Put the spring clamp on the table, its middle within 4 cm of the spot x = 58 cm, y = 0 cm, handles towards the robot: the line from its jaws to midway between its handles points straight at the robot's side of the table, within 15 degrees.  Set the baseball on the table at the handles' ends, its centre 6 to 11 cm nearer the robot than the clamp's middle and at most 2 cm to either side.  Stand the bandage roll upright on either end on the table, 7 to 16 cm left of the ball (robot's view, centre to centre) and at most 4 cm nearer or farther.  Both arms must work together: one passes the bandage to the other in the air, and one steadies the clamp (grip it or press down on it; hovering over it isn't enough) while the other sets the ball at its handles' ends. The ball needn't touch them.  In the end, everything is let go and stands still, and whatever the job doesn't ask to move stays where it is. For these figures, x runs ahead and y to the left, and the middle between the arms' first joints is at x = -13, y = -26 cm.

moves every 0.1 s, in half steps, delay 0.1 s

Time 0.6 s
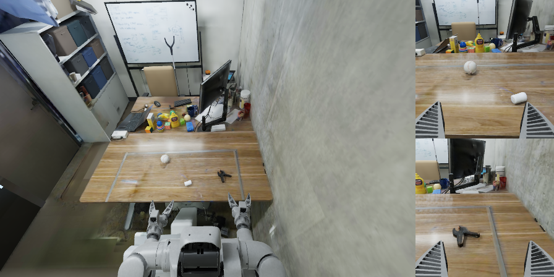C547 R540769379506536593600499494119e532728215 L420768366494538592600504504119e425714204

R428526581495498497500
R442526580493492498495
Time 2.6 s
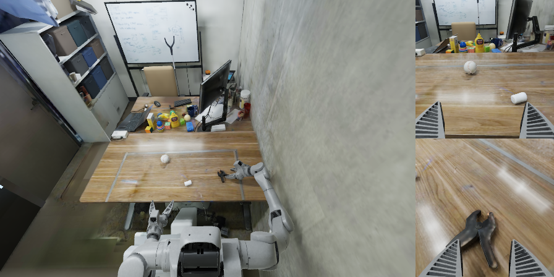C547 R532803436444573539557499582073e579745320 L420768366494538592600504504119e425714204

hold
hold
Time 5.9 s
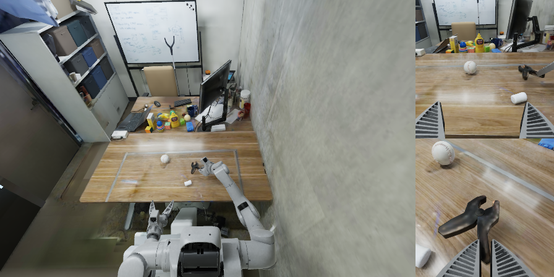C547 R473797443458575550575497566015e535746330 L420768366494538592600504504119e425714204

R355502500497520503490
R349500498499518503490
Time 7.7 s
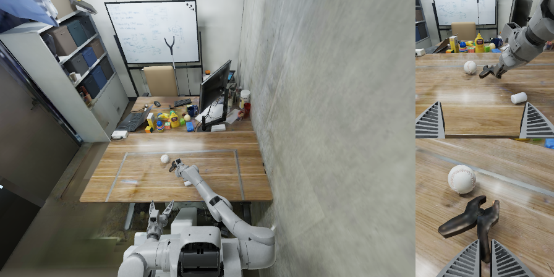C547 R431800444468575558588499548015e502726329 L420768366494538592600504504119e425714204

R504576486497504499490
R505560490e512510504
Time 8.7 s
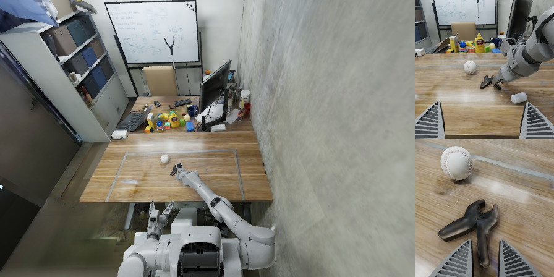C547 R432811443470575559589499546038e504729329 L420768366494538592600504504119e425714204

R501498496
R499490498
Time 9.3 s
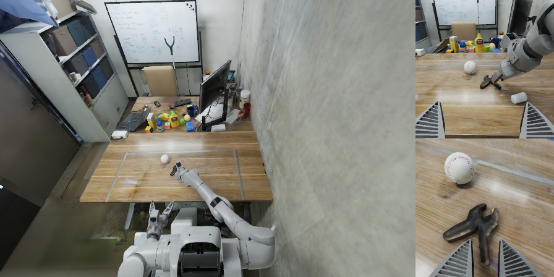C547 R431806442468575558588500548039e506730329 L420768366494538592600504504119e425714204

R550480485504464501511
R554490478503452503510
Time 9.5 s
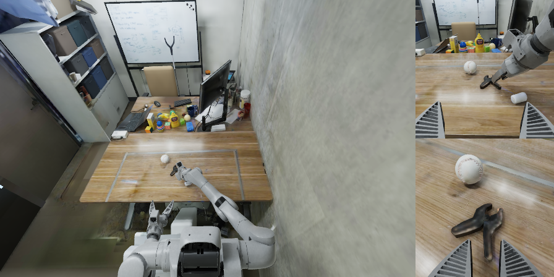C547 R432803439462575555582501557044e514735331 L420768366494538592600504504119e425714204

R564500472503450503514
R568496477505450503510
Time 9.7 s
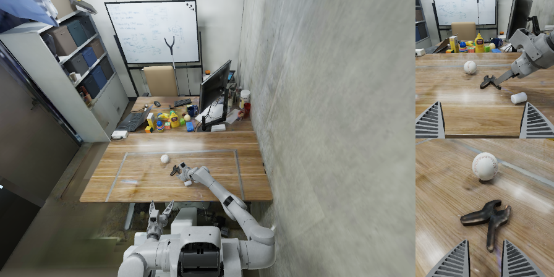C547 R436803434451574546570502571051e527739335 L420768366494538592600504504119e425714204

R564492478508448504514
R564488483508448504510
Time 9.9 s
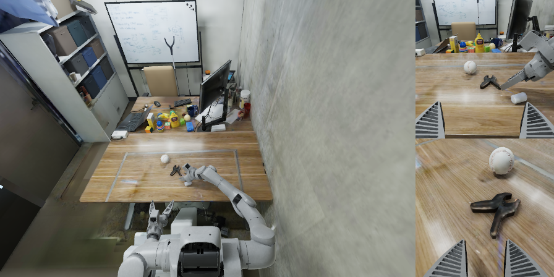C547 R440803429442573536555503583059e540739338 L420768366494538592600504504119e425714204

R565486485508448504514
R560484484508448504510
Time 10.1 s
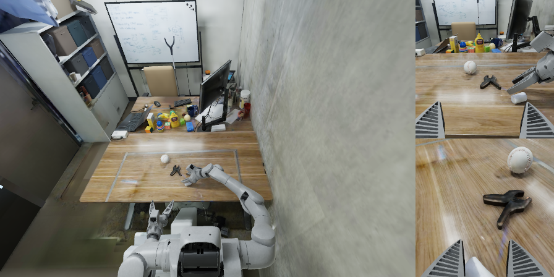C547 R445803425434571525538503593067e551737341 L420768366494538592600504504119e425714204

R554486486508454504512
R546488487508458504508
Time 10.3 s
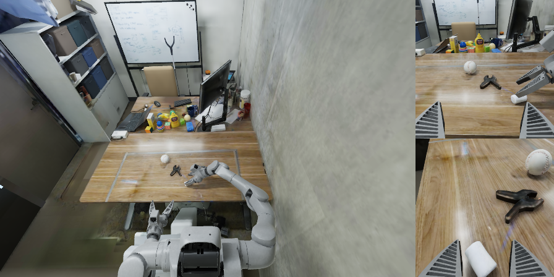C547 R451803422429570513520502598075e557734343 L420768366494538592600504504119e425714204

R531492492505470503507
R520492497503482501500
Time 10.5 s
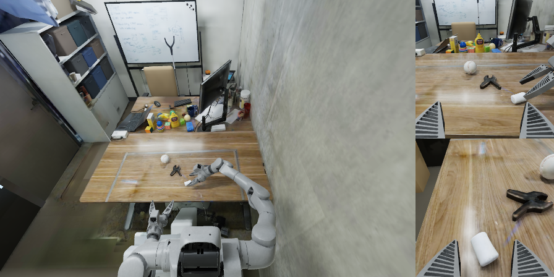C547 R455802420427568505507500600080e558731345 L420768366494538592600504504119e425714204

R506494500502492499500
R500496500
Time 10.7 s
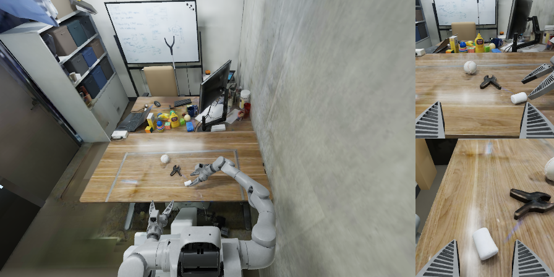C547 R457802420427568502502500600082e558730345 L420768366494538592600504504119e425714204

hold
hold
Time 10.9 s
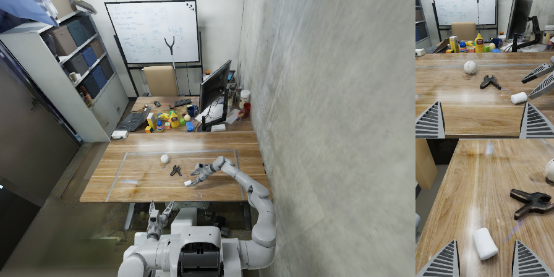C547 R456801420427568501502500600082e558730346 L420768366494538592600504504119e425714204

hold
hold
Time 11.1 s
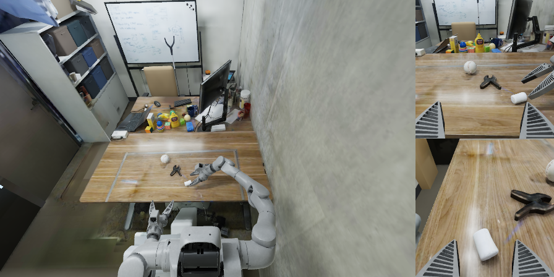C547 R456801420427568501502500600082e558730346 L420768366494538592600504504119e425714204

R498504501
R496510499500496500500
R487524500500494500493
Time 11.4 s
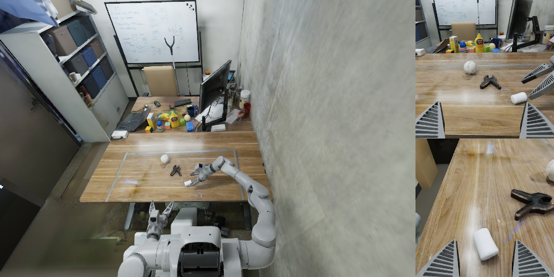C547 R456802420427569501501500600082e557730346 L420768366494538592600504504119e425714204

R478532499501492502493
R473536496501490502489
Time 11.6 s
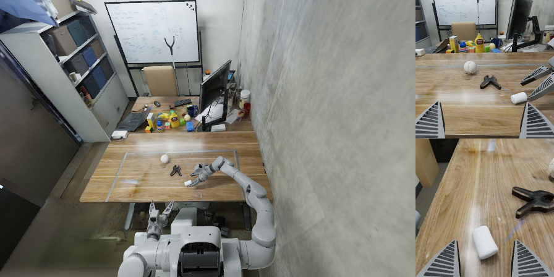C547 R455805420427569500499499600078e554730346 L420768366494538592600504504119e425714204

R473536496501490502494
R478524497500492500495
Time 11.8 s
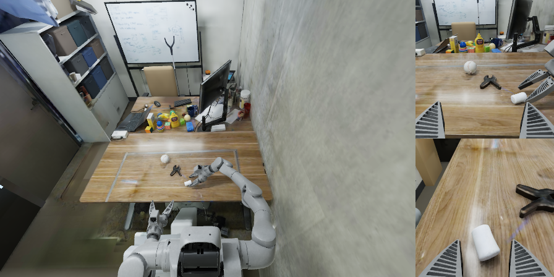C547 R454809420427568498496499600071e547730346 L420768366494538592600504504119e425714204

R482514496
R489504497
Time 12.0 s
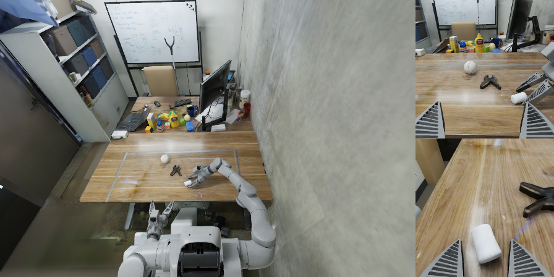C547 R452812420427569496494500600068e541730346 L420768366494538592600504504119e425714204

R495500497
R499498498501498502460
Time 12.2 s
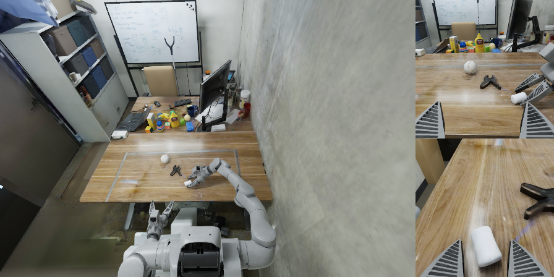C547 R451812420427569496494499600068e539729346 L420768366494538592600504504119e425714204

R499498498501498502460
R499500498500500500471
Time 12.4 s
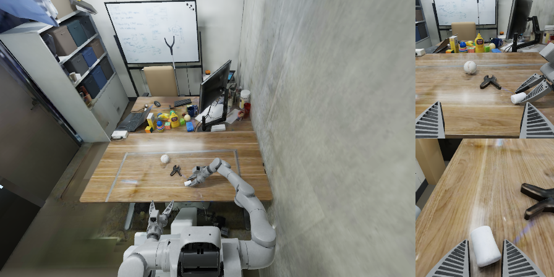C547 R451812420427568496493499600041e539729346 L420768366494538592600504504119e425714204

R498500501500500500488
R501500502500500500489
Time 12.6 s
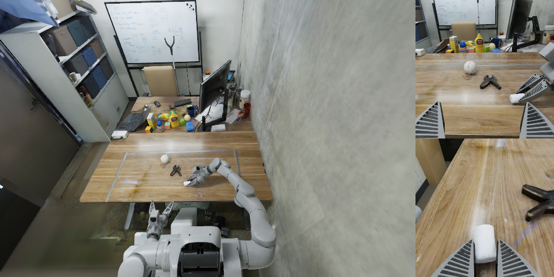C547 R451812419427568495493499600032e539729346 L420768366494538592600504504119e425714204

R500500500500500500489
hold
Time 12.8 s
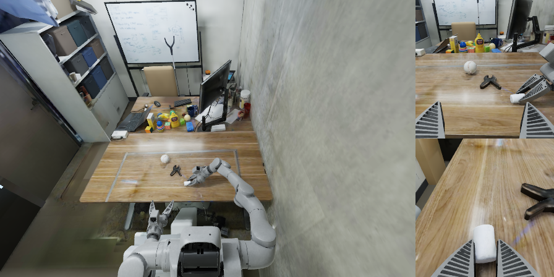C547 R451812420427568495493499600032e539729346 L420768366494538592600504504119e425714204

hold
L503500508498502494500
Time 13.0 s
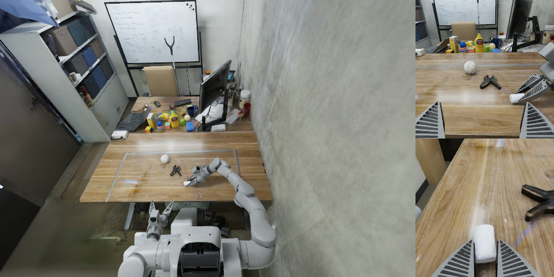C547 R451812420427568495493499600032e539729346 L420768366494538592600504504119e425714204

L506500517497504491500
L515498539493508479493e480566534
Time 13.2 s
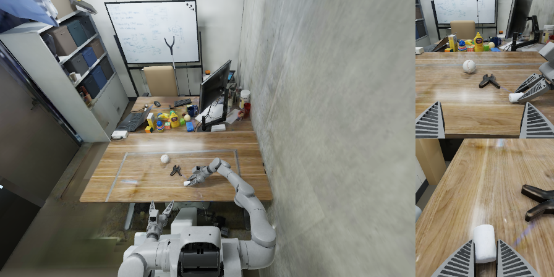C547 R451812420427568495493499600032e539729346 L421768367496540592600502504119e424715204

L523498556489512468493e475604563
R501484502 L532494576489518460488
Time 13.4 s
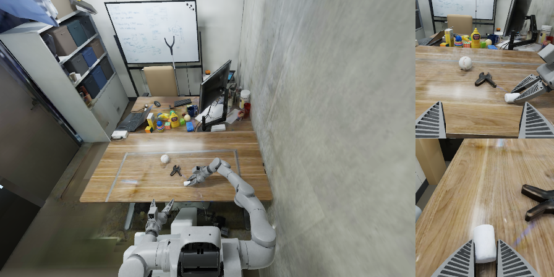C547 R451812420427568495493499600032e539729347 L422769370502543590600493501114e423722209

R501466502 L535490587489520455492
R499438504503508514490 L535488594489520453488
